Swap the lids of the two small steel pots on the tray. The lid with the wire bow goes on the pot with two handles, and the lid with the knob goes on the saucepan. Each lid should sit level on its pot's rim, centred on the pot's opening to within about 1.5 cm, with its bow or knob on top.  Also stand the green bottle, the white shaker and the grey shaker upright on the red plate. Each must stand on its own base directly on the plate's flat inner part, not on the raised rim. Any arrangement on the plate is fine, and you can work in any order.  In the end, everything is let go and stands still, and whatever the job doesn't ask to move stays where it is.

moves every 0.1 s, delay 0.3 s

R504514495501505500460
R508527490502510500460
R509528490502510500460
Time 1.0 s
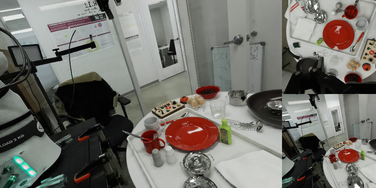C520 R486473396520597488445521581088e377402331

R512534487502512500463
R514537485503514500473
R516541483503516499483
R514533486503513499493
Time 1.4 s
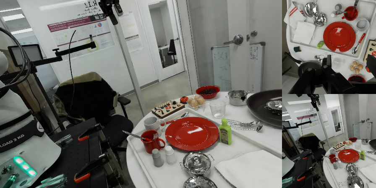C520 R486479394518598487450520584059e378402332

R514534486503514499500
R514535486503515499500
R515540484503517499500
R513533486503514499500
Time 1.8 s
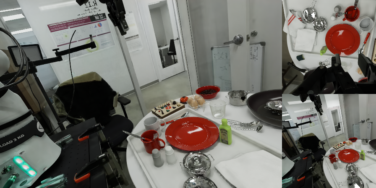C520 R490491390515598487463518591037e381401334

R514535485502514499500
R515536485503515499500
R517541483503516499500
R514534485502513499500
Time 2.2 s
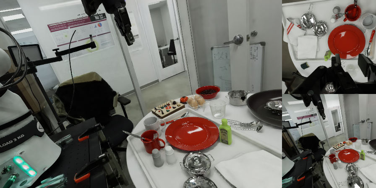C520 R492501386513598488474515595037e385400336

R515535484502514499500
R516536484501515498500
R517540482501516498500
R514534485501513498500
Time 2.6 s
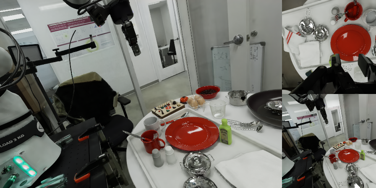C520 R495513382510599489489512599037e392400338

R515536484501513499500
R516537483502514499500
R517541481502516499500
R515534484501513499500
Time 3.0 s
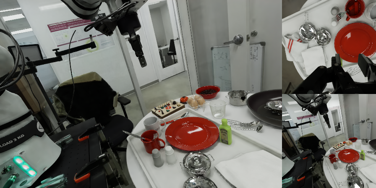C520 R498522379508599489501511599037e399400340

R515537484501513499500
R516538485501514499500
R517542483502516499500
R515534485501513499500
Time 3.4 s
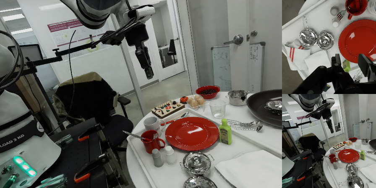C520 R501534374506599490516509598037e409401341

R516536485501513499500
R518537485501514499500
R520541484502516499500
R519534487502513499500
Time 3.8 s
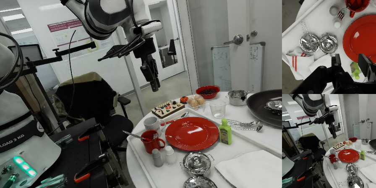C520 R504546370504600491530507595037e419404342

R519537486502513499500
R520539486501514499500
R521543484501516499500
R518536487501513499500
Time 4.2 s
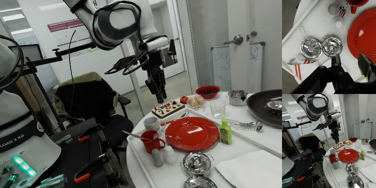C520 R506555366503600493541505591037e428407342

R519538487501513499500
R519539486502514499500
R520543485502516499500
R517536487502513499500
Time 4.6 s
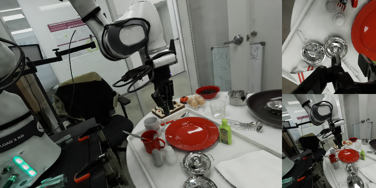C520 R510567362501600494555504584037e440414343

R518538487502514500500
R518540487503515500500
R519542486503517499500
R517536488502514499500
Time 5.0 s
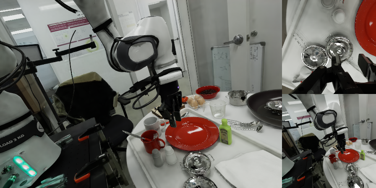C520 R513578358500600495565503576037e449421343

R516534489502513499500
R515530492502512499500
R514526493502511499500
R512522494502510499500
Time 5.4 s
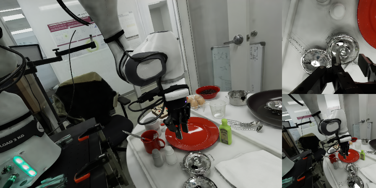C520 R515589354500600497574502567037e457428343

R511519494502509499500
R510515495502507499500
R509513496502507499500
R509511497501506499500
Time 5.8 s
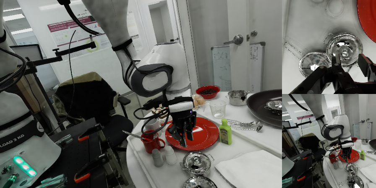C520 R517595352499600498579502562037e461434342

R508510498502506499500
R508510498502506499500
R507508498502505499500
R506506499501504499500
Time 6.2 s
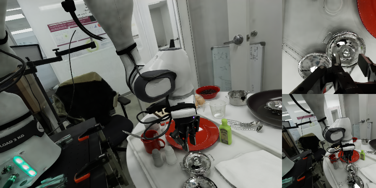C520 R518599351499600499581502558037e464437342

R505504500501504499500
R505502501501503499500
R505501501501503499500
R505500501501503499500
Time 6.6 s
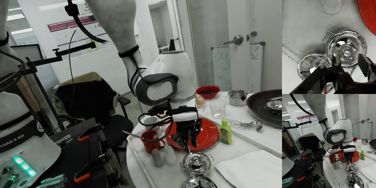C520 R519601350499600499583502556037e465439341

R504501501
R502501501
hold
hold
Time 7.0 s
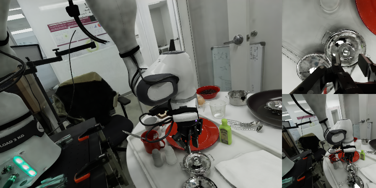C520 R520601350500600499584501555037e465439341

hold
hold
hold
hold
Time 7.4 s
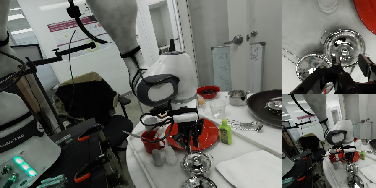C520 R520601350500600500584500554037e465439341

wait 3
R501508498
R502515497
R503520496
R503517497
R503517498
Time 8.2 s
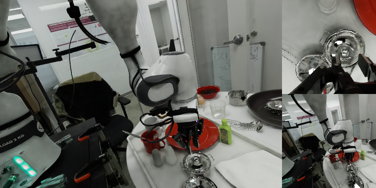C520 R520602350500600500584500554037e466441341

R503514498
R503513499
R502512498
R502512498
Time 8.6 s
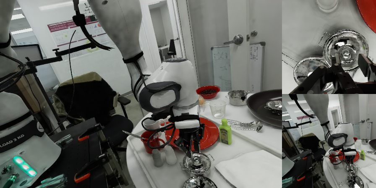C520 R520607350499600500585500553037e468444341

R502512498
R502512498
R502509498
R502506497
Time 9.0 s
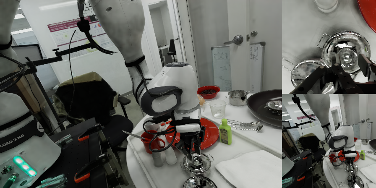C520 R521610350499600500585500553037e469447341

R502503497
R502501497
R501500497
R501500497
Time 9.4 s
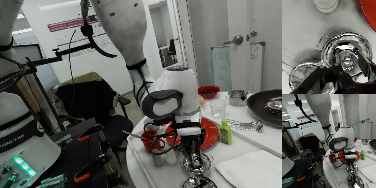C520 R521612350499600501585500553037e470449341

R500501497
R500501497
R500501497
R500500498
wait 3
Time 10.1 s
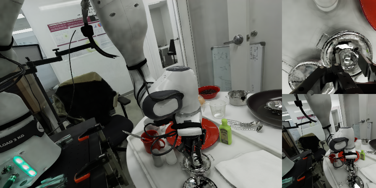C520 R521612350500600500584500554037e470449341

hold
R500500501500500500462
R500500500500500500462
R500500500500500500466
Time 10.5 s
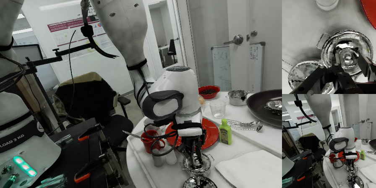C520 R521612349500600500584500554037e470449341

R500500500500500500477
R500500500500500500485
R500500500500500500486
R500500500500500500486
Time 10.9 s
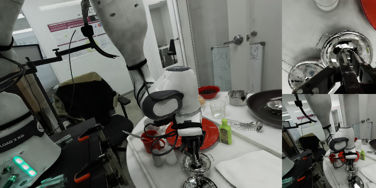C520 R521612350500600500584500554014e470449341

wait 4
R500490500
R500481500
R501473504
R500467507
R498472520
R495480530
R495490540500500503490
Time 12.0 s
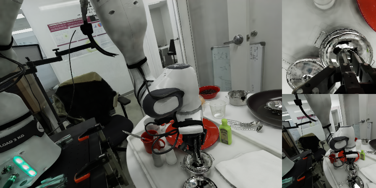C520 R524609350502600500584498554014e469447342

R496497546500501503490
R499501544499502503490
R503506543499503503490
R505511542499503503490
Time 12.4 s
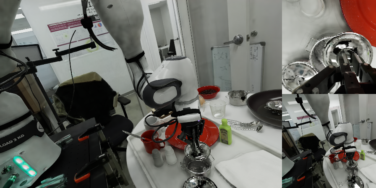C520 R524605360503600501583497556014e467445347

R507514542499503503490
R506512528499503503490
R506514528499503503490
R507516530499503503490
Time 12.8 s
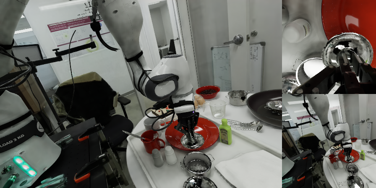C520 R526607375502600501583497556014e467447355

R508516533498503503490
R507518534498503502490
R506518529498503502490
R505517523499503502490
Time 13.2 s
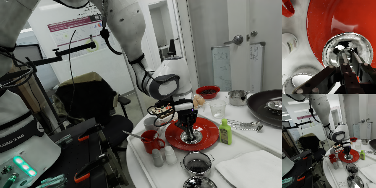C520 R528611384502600501583498556014e467452360

R504514515499503503490
R504513507499503503490
R503512502499503503490
R501511500499503502490
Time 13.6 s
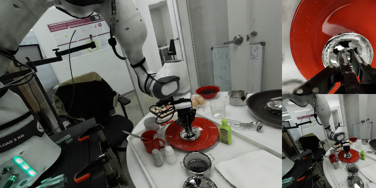C520 R529615393502600501583498556014e468458365

R500511499499503502490
R500511499499503502490
R500511500499503502490
R500509500499503502490
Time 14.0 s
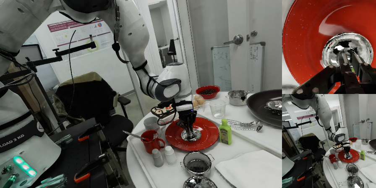C520 R530619394502600501583498556014e468462366

R500506500499503502490
R500503500499503502490
R500502500499503502490
R499502499499503502490
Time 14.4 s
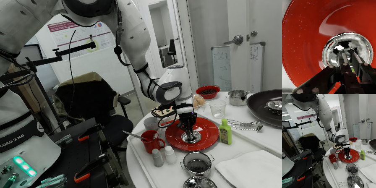C520 R530621394501600501583498556014e469464367

R499502499499503502490
R498502499499502502490
R498501499
R498501499
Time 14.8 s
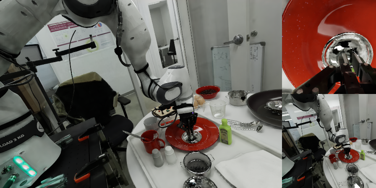C520 R530621394501600501583498556014e469464367

R498501499
R498501499
R498501499
R498501499
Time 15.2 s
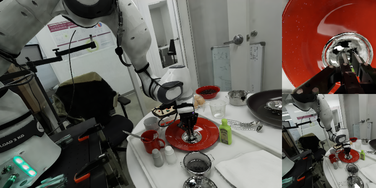C520 R530621394500600500584500554014e469464367

R498501499
R498500499500500500523
R498500499500500500523
R498498499500500500522
R501495500500500499513
R503482499
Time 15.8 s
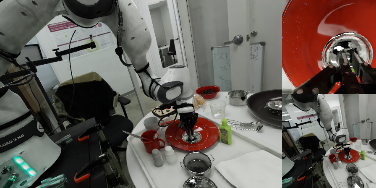C520 R529622394499600500584501554023e469465367

R503471498
R500466486
R495463473
R490465461
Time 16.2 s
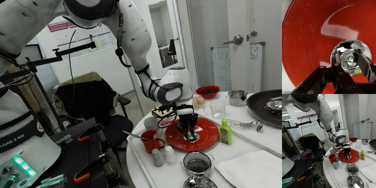C520 R529622394499600500584501554037e469464366

R488468453
R489471455
R489472455502497498500
R488473455502497498500
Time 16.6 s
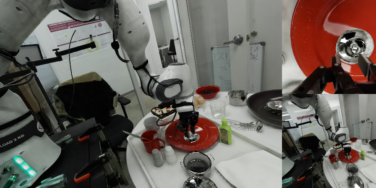C520 R528617385498600499585502552037e469458363

R488473457502497498500
R488474456502497497500
R488474456502496497500
R488475456502496497500
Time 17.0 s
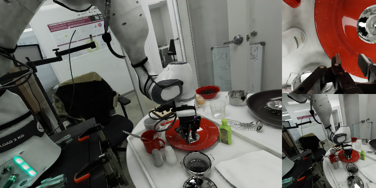C520 R524613371497600498586504551037e469453356

R488475455502497497500
R489475455502497496500
R490476456502497496500
R489477456502496496500
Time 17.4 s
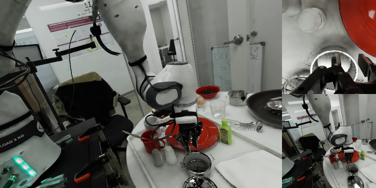C520 R521611357496600498586504552037e469448348

R490478457502496497500
R491479461502497496500
R494481470502497496500
R495483477502497496500
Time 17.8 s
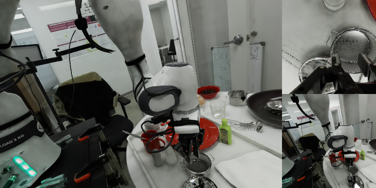C520 R517608344496600499585504552037e468445340

R496486482502497496500
R498487486502496496500
R499487488502496496500
R500487489502497496500
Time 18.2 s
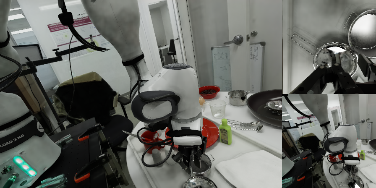C520 R514607334496600499586504551037e467443334

R501487491502497496500
R501487492501497496500
R501487492501497496500
R501488492501497496500
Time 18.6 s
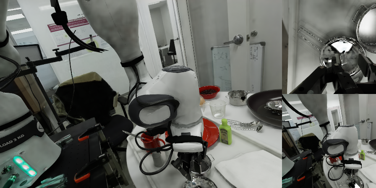C520 R513607330496600499585504552037e467443332

R502487493501497496500
R502487495501497496500
R503487496501497496500
R503487498501497496500
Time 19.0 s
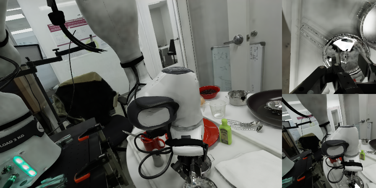C520 R513608328496600499586504552037e467443331

R503487498501497496500
R503487498501497496500
R502488498501497496500
R501491500501498498500
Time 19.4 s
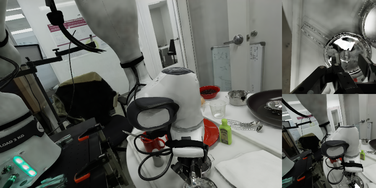C520 R513608328496600499585504552037e467442330

R500495502
R500498503
R500501503
R500502501
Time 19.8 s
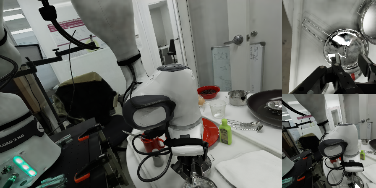C520 R513604327500600499584501554037e466440329

R500502500
R501502499
R501502499
R501502500
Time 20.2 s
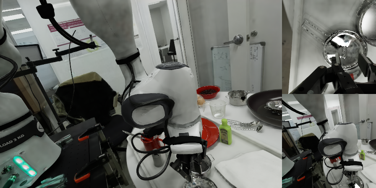C520 R513604327500600500584500554037e465440329

R501502500
R501502500
R501502500
R501510498
R502517497
R502521496
R504522496
R505521497
R506518498
R506516498
R506515498
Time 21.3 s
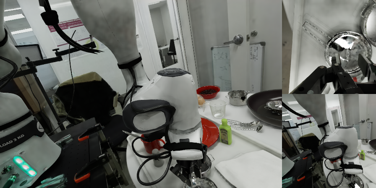C520 R512609327498600500584501554037e467443328

R506514498
R505513498
R505510498
R505507498
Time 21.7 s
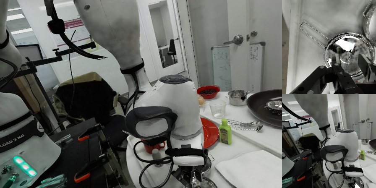C520 R512612327498600500584501554037e469446328

R505505498
R504504498
R503503498
R502503498
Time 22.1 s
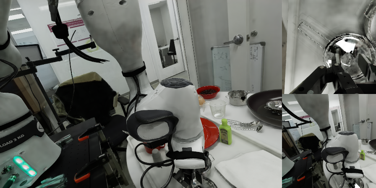C520 R513614327499600500584501554037e470448328

R501502498
R500501498
R500500498
hold
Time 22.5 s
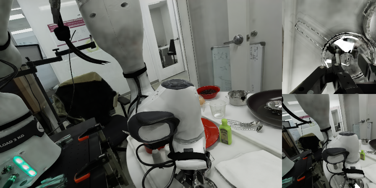C520 R513614327499600500584500554037e470449328

hold
hold
hold
hold
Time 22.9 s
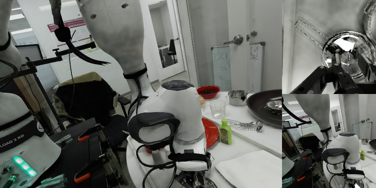C520 R514615326500600500584500554037e470449328

R499499500500500500463
R499499500500500500463
R499499500500500500466
R499499500500500500477
R499499500500500500487
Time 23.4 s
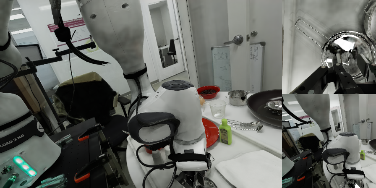C520 R514615326500600500584500554028e470449328

hold
hold
hold
hold
